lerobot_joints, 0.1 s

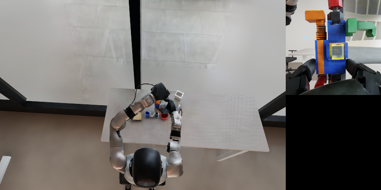R joints -39 -8 -15 22 9 27 23, 401 -59 247, 7 96 26, 100 -8 1, 52, tips -14 48 130, -15 109 127, -47 42 59. L joints -103 27 -62 29 26 -5 -20, 397 -62 377, 50 0 -87, 33 -92 19, 0, tips 3 81 120, 4 86 125, 45 42 56. Camera -99 14 1254, 48 3 -88, 6 -100 1
{"right_j1.pos": -39.3, "right_j2.pos": -8.0, "right_j3.pos": -14.8, "right_j4.pos": 21.6, "right_j5.pos": 9.2, "right_j6.pos": 27.0, "right_j7.pos": 23.2, "right_grip.pos": 55, "right_thumb_x.pos": -14.3, "right_thumb_y.pos": 48.4, "right_thumb_z.pos": 130.2, "right_index_x.pos": -14.8, "right_index_y.pos": 109.3, "right_index_z.pos": 127.3, "right_middle_x.pos": -47.4, "right_middle_y.pos": 41.9, "right_middle_z.pos": 59.1, "left_j1.pos": -103.2, "left_j2.pos": 26.9, "left_j3.pos": -61.6, "left_j4.pos": 29.0, "left_j5.pos": 25.8, "left_j6.pos": -4.8, "left_j7.pos": -19.6, "left_grip.pos": 0, "left_thumb_x.pos": 2.7, "left_thumb_y.pos": 80.9, "left_thumb_z.pos": 119.7, "left_index_x.pos": 4.1, "left_index_y.pos": 86.5, "left_index_z.pos": 125.1, "left_middle_x.pos": 45.1, "left_middle_y.pos": 41.8, "left_middle_z.pos": 55.6}

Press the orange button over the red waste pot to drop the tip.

{"right_j1.pos": -36.0, "right_j2.pos": -11.2, "right_j3.pos": -17.9, "right_j4.pos": 19.5, "right_j5.pos": 10.3, "right_j6.pos": 28.7, "right_j7.pos": 24.0, "right_grip.pos": 38, "right_thumb_x.pos": -14.3, "right_thumb_y.pos": 48.6, "right_thumb_z.pos": 130.1, "right_index_x.pos": -14.9, "right_index_y.pos": 109.7, "right_index_z.pos": 127.3, "right_middle_x.pos": -47.4, "right_middle_y.pos": 41.9, "right_middle_z.pos": 59.0, "left_j1.pos": -106.9, "left_j2.pos": 21.4, "left_j3.pos": -62.2, "left_j4.pos": 36.0, "left_j5.pos": 26.5, "left_j6.pos": -9.1, "left_j7.pos": -15.5, "left_grip.pos": 0, "left_thumb_x.pos": 2.7, "left_thumb_y.pos": 81.1, "left_thumb_z.pos": 119.6, "left_index_x.pos": 4.2, "left_index_y.pos": 86.7, "left_index_z.pos": 125.2, "left_middle_x.pos": 45.1, "left_middle_y.pos": 41.8, "left_middle_z.pos": 55.5}
